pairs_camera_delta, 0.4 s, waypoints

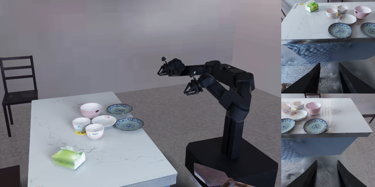R 151 -156 2188, -83 56 -8, -31 -33 89, 35. L 299 -4 1781, -82 57 -8, -31 -33 89, 34. Base. Camera 841, 0 -94 -34

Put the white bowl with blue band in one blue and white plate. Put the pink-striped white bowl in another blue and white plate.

R: position x=+0 y=+1 z=+1 rotation rx=-0.3 ry=+0.4 rz=+0.1 grip=-1 | L: position x=+0 y=+0 z=+1 rotation rx=+0.4 ry=-0.1 rz=-0.2 grip=+1 | base forward=+20 left=+0 turn_left=+0.0
